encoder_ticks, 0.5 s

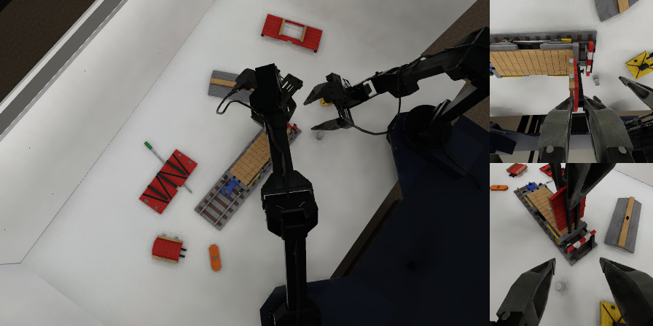R joints -1 1 70 -67 -38 25, 263 -171 108, 49 58 -65, 76 -65 -1, 69. L joints -46 44 -35 -14 95 -42, 307 -97 162, -34 0 -94, -6 -100 2, 12. Camera 177 251 1280, 13 -17 -98, -80 -60 0
2041,2054,2840,1291,1613,2327,69,1527,2550,1651,1886,3127,1570,12

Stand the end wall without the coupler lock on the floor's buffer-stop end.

2041,2054,2840,1291,1613,2327,69,1533,2544,1657,1887,3127,1570,0
